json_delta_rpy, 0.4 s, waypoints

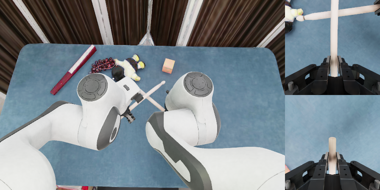R 451 -101 162, 7 7 -99, -79 61 -2, 14. L 442 66 180, 14 -15 -98, -71 -70 1, 14. Camera 233 1 880, 37 1 -93, 6 -100 2

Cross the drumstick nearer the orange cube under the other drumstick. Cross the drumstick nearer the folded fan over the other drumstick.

{"right": {"position": {"x": 7.8, "y": 16.4, "z": -11.5}, "rotation": {"roll": 0.1, "pitch": 1.1, "yaw": -0.7}, "grip": 0.00}, "left": {"position": {"x": 8.5, "y": -12.0, "z": -25.5}, "rotation": {"roll": 0.6, "pitch": 0.3, "yaw": 1.1}, "grip": 0.01}}
